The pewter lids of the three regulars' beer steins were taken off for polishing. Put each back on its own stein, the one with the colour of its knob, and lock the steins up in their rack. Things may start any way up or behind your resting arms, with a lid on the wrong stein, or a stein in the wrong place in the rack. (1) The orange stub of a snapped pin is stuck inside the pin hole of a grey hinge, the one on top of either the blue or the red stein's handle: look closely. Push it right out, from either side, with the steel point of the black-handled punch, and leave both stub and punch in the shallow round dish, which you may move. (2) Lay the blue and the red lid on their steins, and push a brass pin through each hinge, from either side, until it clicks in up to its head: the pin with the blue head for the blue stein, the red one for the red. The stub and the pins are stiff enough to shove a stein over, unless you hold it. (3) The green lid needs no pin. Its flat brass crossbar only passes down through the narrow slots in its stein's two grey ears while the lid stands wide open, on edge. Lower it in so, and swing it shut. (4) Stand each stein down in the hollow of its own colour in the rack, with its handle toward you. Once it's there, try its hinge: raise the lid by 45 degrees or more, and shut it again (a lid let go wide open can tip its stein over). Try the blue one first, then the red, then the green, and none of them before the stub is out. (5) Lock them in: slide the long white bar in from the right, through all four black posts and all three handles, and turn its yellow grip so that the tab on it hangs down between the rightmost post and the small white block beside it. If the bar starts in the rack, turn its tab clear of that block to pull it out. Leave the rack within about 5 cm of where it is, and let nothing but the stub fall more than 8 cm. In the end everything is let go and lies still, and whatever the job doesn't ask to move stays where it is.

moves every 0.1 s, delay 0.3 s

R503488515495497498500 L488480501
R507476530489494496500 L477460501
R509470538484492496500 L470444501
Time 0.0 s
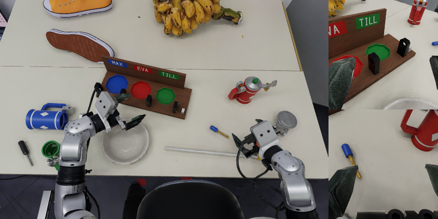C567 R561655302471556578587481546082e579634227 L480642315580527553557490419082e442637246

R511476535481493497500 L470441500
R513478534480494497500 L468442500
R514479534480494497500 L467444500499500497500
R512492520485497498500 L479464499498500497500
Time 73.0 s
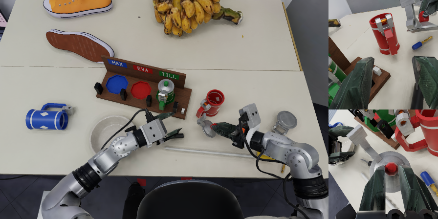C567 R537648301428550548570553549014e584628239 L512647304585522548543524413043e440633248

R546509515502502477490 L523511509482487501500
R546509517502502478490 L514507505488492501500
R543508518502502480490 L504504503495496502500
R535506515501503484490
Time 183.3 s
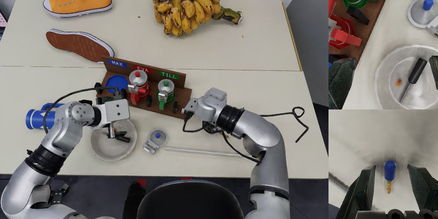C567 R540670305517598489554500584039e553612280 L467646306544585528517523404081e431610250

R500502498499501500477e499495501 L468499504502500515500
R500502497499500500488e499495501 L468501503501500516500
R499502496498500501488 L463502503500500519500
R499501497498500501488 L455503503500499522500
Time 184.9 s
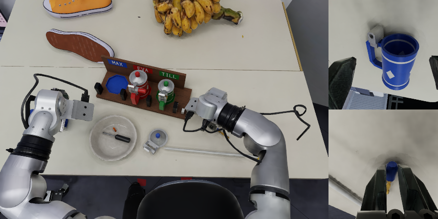C567 R541670305517598490554499584012e552610280 L419651309467592519495518402081e433606253

R500501498 L482505499497497508500
L484504498497498507500
L486504498498498506500e502496503
L487503498498498505500e502496503
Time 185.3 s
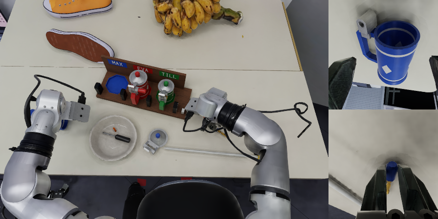C567 R541670305517598490554499584012e552609280 L415653309459590515495514401081e434607255

L487505496498498504500
L487507495497497504500
L491505497498498503500
L492503497498498503500
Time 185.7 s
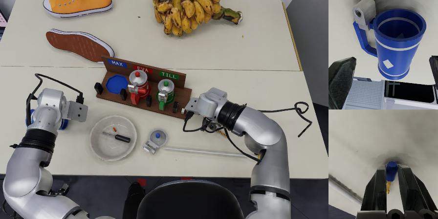C567 R541670305517598490554499584012e552608280 L411653309454588512495512401081e435606257

L493500498
L495500498
L496500498
L496500499
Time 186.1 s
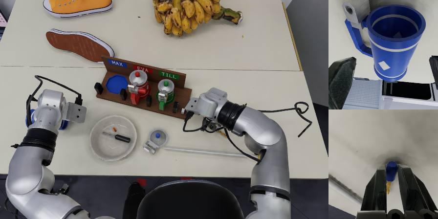C567 R541670305517598490554499584012e552608280 L410654308452587510496510401081e435607257

L496500499
L497500499
hold
hold
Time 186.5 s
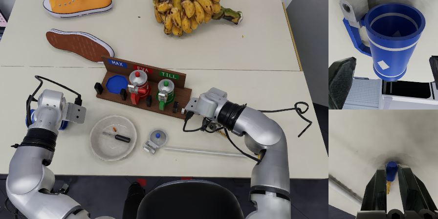C567 R541670305517598490554499584012e552608280 L409654308451587510497509400081e435607258

R499486500501500501490 L494507500
R498471501503499502490 L490514501
R498473503503499502490 L490513500
R493478504508496507490 L491513500
R489482505513494511490 L491514501
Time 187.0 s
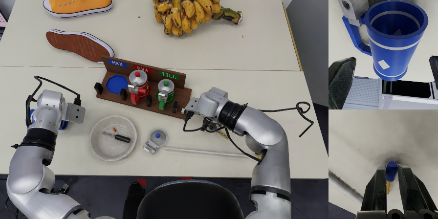C567 R541666305516598490554500584012e554607280 L407656309451587510497510401081e436607258

R486480507518493514490 L491517500
R481479508519492516490 L491516499
R481478510520492516490e525501486 L493510498
R482477510521492516490e524499484 L496505498
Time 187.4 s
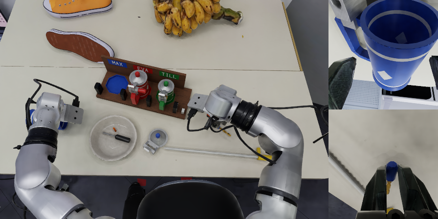C567 R539661305505600500550497586012e561604278 L405661310451587511497510401081e437610260

R480479508520491517490 L498503498499500500460
R480480507519491517490 L500503498499500500460
R480478508520490517490 L500502498499500500460
R482477509520490517490 L501502499499500500460
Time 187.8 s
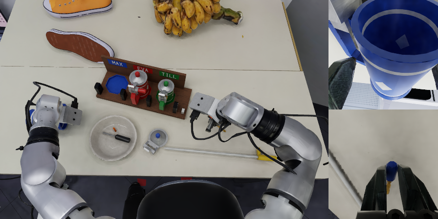C567 R535655306486597519545489589012e570606272 L403663309451587510497510401067e438611261

R482476508520489517490 L500502498499500500460
R482475509519488517490 L500502498499500500460
R485476508517485515490 L501502499
R488477508516483513490 L500502498
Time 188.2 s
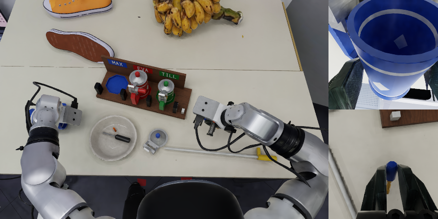C567 R530651306464587533538482591012e577608265 L403663309451587510497510401062e438611261

R494481505510480508490 L500502499
R499485503505478504490 L501502499
R509493502501479497490 L500502499
R514498501499479493490 L501502499
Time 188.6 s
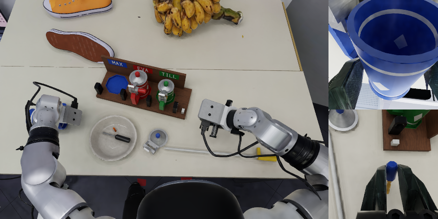C567 R526646306445576535526476594012e582608260 L403663309451587510497510401062e438611261

R519502501499480490490 L501502499
R520504500500481488490 L501502499
R522506500502482487490 L501502499
R523506500503482486490 L501502499
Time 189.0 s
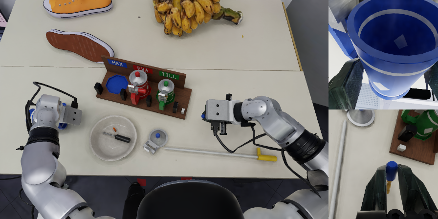C567 R528645305440578517499478597012e582607260 L403663309451587510497510401062e438611261

R524507501504482486490 L501502499
R524507501505482486490 L501502499
R524508501507482486490 L500502499
R524508502508482485490 L500502499
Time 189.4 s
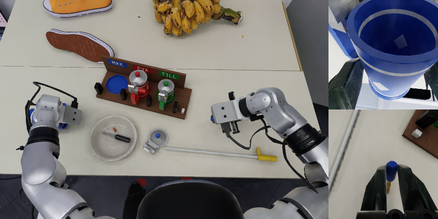C567 R537649304453588503470481594012e581606261 L403663309451587510497510401062e438611261

R525507502508482485490 L501502499
R526507502508483485490 L501502499
R526507502509484486490 L501502499
R526507502509484485490 L500502498
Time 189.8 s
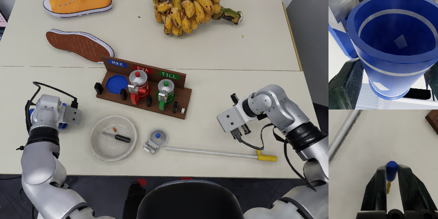C567 R545653303467594500450482584012e580606262 L403663309451587510497510401062e439611261

R526508502509483485490 L501502498
R526509502509483486490 L500501498
R527509501508484486490 L500501498
R526509501508484486490
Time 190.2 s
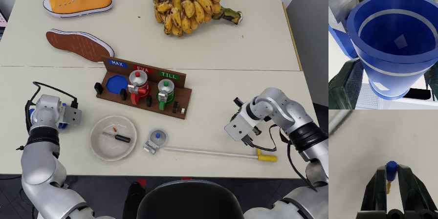C567 R555657303487599504428488568012e581606261 L403663309451587510497510401062e438611261

R517505502506489491490
R512507502505491493490
R509508502504493495490
R510509501504494495490
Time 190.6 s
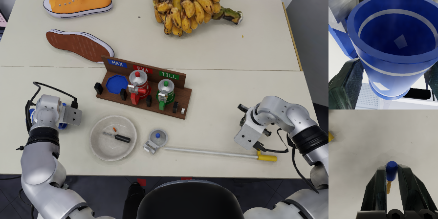C567 R565661303503599511415496553012e582605259 L403663309451586510497510401062e438611261

R508507502504495496490
R505504502503497498490
R502504502502498500490
R500505502
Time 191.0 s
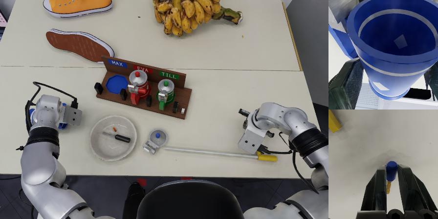C567 R568665303508599514411500546012e583606258 L403663309451586510497510401062e438611261

R500506502
R499507503
R499506503
R498503503
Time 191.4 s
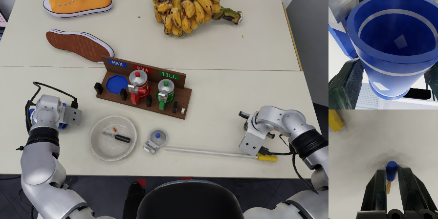C567 R568667302509598515410501544012e583607258 L403663309451586510497510401062e438611261

R499500503
R499499503502501501526
R498499503502501501526
R498499503502500501520
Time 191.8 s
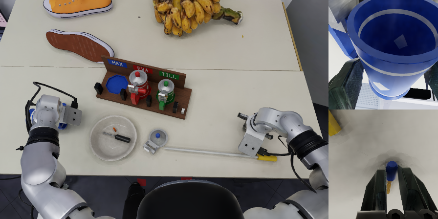C567 R569669302509599515410501544012e582608258 L403663309451586510497510401062e438611261

R498498502
R498499502
R499499501
hold
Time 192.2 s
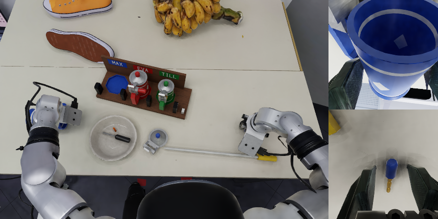C567 R568669303509598516411501545037e583608258 L403663309451586510497510401062e438611261

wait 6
R496487498499502502506 L500486499
R491475496498503503506 L500471499
R477477496494507509500 L507463511507500498490
R465488497491510514500 L514460523515499496490
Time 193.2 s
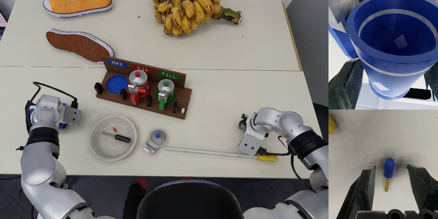C567 R569668303508598517410500545040e582607258 L403663308451587508497508400062e438610261

R461495497489513516500 L521464531522498493490
R462496498489514516500 L523465535525497492490
R475496499493510511500 L517474527520498494490
R474496499493509512500 L517472528521498494490
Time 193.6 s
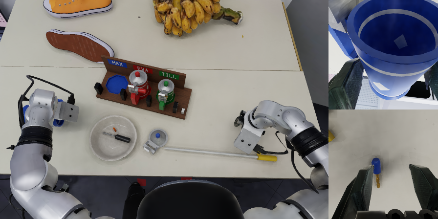C567 R559662301498600507416494553043e582606260 L405653311453587515498516401062e436607259

R469495500492511513500 L519469532524498494490
R462495500490513516500 L523465536527497492490
R461494500489514517500 L524463537528497492490
R461494500489514517500 L525463536528497492490
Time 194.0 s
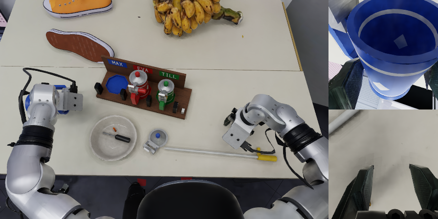C567 R550661300485599498424489564043e580608263 L411647319457585531502535406062e436606258

R460493500489514517500 L524461536529497492490
R461493500489514516500 L520460534529497492490
R460492500489514517500 L518461531529496492490
R460493500489513517500e492503508 L514462527529495493490
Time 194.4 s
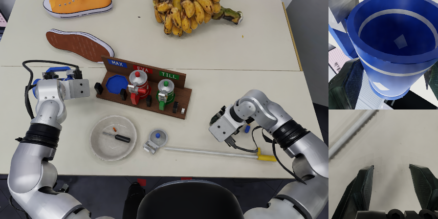C567 R537660299466593489438487578043e577611266 L418639330461577551508558419062e436606259

R460493500489513517500e492504507 L512462524529494493490
R461494499489513516500 L508461521529494493490
R460494499489514517500 L505461519528493493490
R460493499489513517500 L501461515528492494490
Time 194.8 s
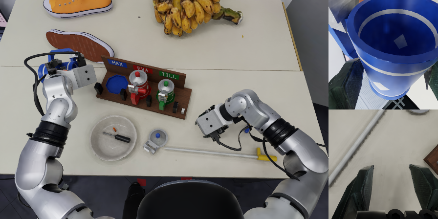C567 R524659299448584484455488588043e574613268 L423632338463562569517577439062e438608261

R459492498489513517500 L499461513528491494490
R460491499489513517500 L495462509528491494490
R460491498489513517500 L493462507529491495490
R472492499493508512500 L490463503528490495490
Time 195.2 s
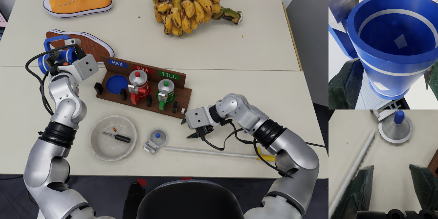C567 R511658298431571484472494596043e571617269 L424626343459545580526589463062e439612262

R485493499497503506500 L489463502528489495490
R493495499499500503500 L486463499528488495490
R494496498 L484465496527488495490
R494495498500498503500 L479467493526487495490
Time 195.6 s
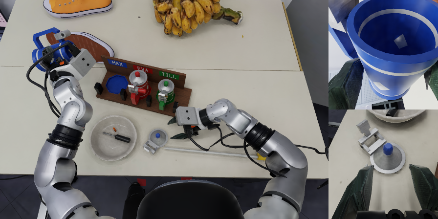C567 R503657298421560487484501599043e569621270 L422621344453528584533594487062e441616263

R495496498 L479468492526487496490
R496497499 L478470490526487496490
R498498499 L478471488526487496490
L478473487525486495490
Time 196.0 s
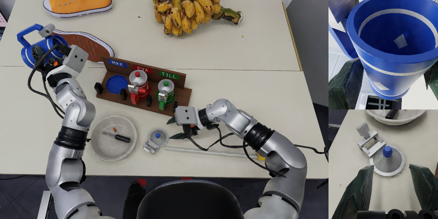C567 R502656298420559487484501599043e569621270 L416615343441507580538591519062e444622263

L479475486524486495490
L479478485524486495490
L480478484524486495490
L482482484523485494490
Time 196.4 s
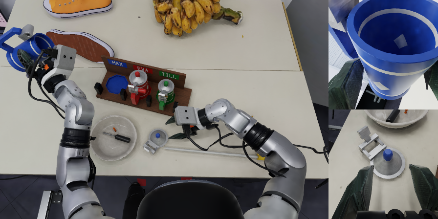C567 R501656298420558486484501599043e568621270 L410613339430494571537582543062e447625264

L483483483523485494490
L484487482522485493490
L485490481521485493490
L487494480521485492490
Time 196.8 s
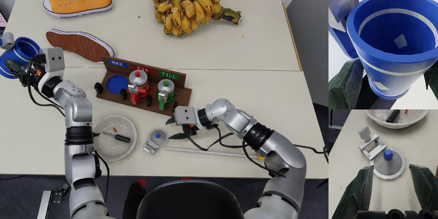C567 R501656298420558486484501599043e568621270 L402612333417485553532565569062e451626266

L488496479520485492490
L489500478519485491490
L491503478518485490490
L493508478517485489490
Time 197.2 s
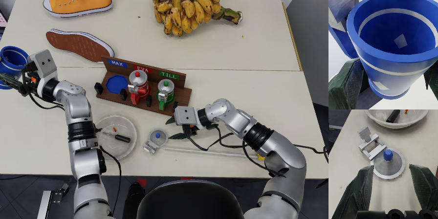C567 R501656298420558486484501599043e568621270 L397615326407486533523548585062e454626268

L495510478517484488490
L496514477516485487490
L497517477515485487490
L498519477514486487490
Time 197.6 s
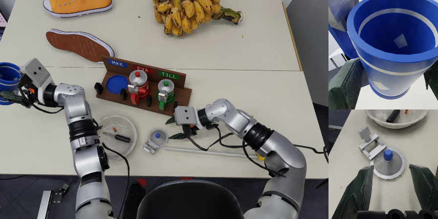C567 R501656298420558486484501599043e568621270 L393622317401496513511530595062e456625269

L499520477513485487490
L501510486509490492490
L500510486509490492490
L500515484510490490490
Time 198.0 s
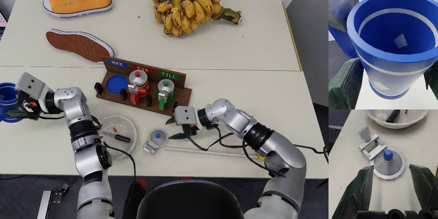C567 R501656298420558486484501599043e568621270 L392634308401514495497517599062e456626269

L500510488508492492490
L500509488509492492490
L500508488509491493490
L499509487509490493490
